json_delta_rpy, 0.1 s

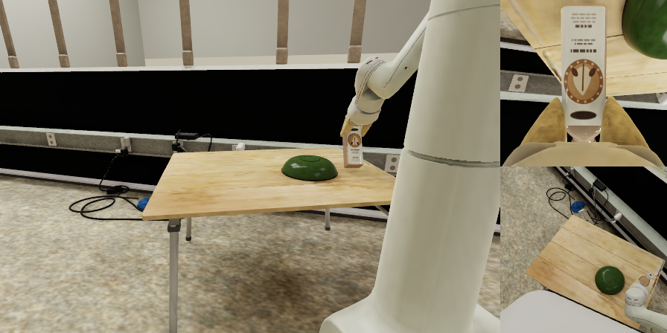R 499 -161 127, 63 -22 -74, 33 94 0, 66. Camera -353 469 332, 91 -26 -31, -27 -96 0

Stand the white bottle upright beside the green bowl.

{"arm": {"position": {"x": 5.1, "y": 0.6, "z": 2.5}, "rotation": {"roll": -0.6, "pitch": -2.6, "yaw": 0.6}, "grip": 0.17}}
